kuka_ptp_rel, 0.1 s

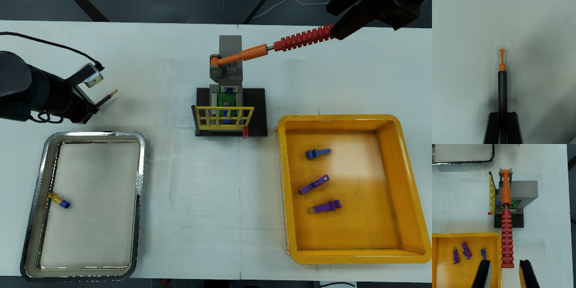R joints -108 -79 78 -95 60 -69 40, 399 -153 355, -1 41 -91, 100 1 0, 31. L joints -68 66 -86 -62 -64 -30 -43, 412 349 29, 22 -21 -95, -70 -71 0, 9. Camera 139 14 612, 29 0 -96, 1 -100 1

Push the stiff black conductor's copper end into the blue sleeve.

R: GRIP(32.2)
L: PTP_REL {A1 -0.56, A2 -0.32, A3 -0.50, A4 0.06, A5 -0.28, A6 0.07, A7 -0.99}
L: GRIP(0.0)
